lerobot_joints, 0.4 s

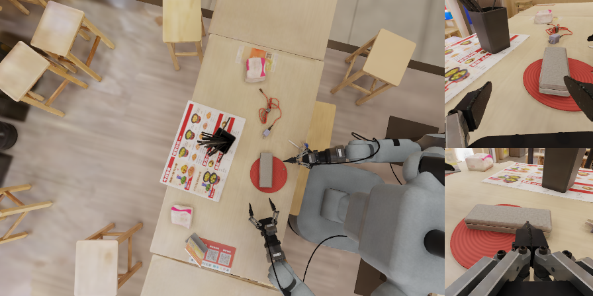R joints -105 64 35 139 20 -20 -6, 384 -150 70, 88 34 -34, 36 -93 0, 0. L joints 53 -33 -2 -114 -44 13 28, 453 50 84, 46 -83 -33, -88 -48 -1, 85. Camera 649 -46 1142, 2 -8 -100, -97 -26 0
{"right_j1.pos": -105.3, "right_j2.pos": 64.4, "right_j3.pos": 34.5, "right_j4.pos": 138.8, "right_j5.pos": 19.7, "right_j6.pos": -20.5, "right_j7.pos": -5.9, "right_grip.pos": 0, "left_j1.pos": 53.5, "left_j2.pos": -33.2, "left_j3.pos": -2.1, "left_j4.pos": -114.0, "left_j5.pos": -44.2, "left_j6.pos": 13.3, "left_j7.pos": 27.9, "left_grip.pos": 84}

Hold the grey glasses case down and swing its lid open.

{"right_j1.pos": -104.0, "right_j2.pos": 64.9, "right_j3.pos": 27.1, "right_j4.pos": 137.5, "right_j5.pos": 15.5, "right_j6.pos": -19.2, "right_j7.pos": -3.1, "right_grip.pos": 0, "left_j1.pos": 47.2, "left_j2.pos": -37.1, "left_j3.pos": 3.4, "left_j4.pos": -108.3, "left_j5.pos": -40.3, "left_j6.pos": 11.9, "left_j7.pos": 37.4, "left_grip.pos": 81}
